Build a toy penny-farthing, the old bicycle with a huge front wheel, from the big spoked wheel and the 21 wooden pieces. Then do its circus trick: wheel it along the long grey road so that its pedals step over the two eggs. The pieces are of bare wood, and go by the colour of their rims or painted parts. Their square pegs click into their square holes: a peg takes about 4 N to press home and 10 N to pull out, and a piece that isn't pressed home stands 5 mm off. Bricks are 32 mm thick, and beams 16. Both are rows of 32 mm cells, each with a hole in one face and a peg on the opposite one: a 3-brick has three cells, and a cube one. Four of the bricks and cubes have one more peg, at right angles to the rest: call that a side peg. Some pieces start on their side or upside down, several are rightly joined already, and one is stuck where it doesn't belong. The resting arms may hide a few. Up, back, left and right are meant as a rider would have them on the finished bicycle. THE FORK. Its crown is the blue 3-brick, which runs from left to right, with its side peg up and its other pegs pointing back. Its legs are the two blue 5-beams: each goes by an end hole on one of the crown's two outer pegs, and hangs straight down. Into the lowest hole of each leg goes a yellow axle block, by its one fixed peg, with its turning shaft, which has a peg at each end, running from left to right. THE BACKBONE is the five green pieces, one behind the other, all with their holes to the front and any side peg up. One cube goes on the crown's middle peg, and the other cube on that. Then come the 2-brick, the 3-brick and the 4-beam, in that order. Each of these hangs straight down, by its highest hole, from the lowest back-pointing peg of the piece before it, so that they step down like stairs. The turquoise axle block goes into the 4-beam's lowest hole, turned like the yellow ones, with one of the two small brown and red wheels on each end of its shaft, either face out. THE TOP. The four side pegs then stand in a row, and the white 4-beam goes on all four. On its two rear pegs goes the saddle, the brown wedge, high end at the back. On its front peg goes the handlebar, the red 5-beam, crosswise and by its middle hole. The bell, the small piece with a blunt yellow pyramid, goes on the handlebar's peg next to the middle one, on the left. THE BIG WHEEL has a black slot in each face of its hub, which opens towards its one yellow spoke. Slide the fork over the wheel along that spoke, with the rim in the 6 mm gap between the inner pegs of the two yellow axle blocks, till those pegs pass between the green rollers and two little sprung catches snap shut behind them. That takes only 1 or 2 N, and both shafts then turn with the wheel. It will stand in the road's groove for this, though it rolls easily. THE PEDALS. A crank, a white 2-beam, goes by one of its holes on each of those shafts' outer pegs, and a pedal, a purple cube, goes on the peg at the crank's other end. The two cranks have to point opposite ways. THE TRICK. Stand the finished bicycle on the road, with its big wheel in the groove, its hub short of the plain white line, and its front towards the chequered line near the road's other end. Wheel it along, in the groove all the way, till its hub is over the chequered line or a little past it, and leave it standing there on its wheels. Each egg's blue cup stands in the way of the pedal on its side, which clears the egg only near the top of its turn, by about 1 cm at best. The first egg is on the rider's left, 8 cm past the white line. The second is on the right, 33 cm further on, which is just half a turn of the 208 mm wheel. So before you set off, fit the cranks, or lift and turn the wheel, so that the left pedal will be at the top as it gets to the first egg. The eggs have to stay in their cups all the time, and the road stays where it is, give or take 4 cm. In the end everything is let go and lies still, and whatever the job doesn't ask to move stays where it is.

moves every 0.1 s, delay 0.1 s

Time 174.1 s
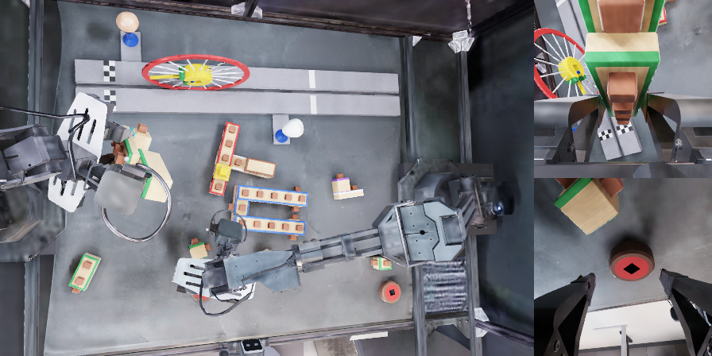C574 R522710209491596475596502472063 L488658275555581520530459586031

R504521493
R504515496
R504514497
R503513498
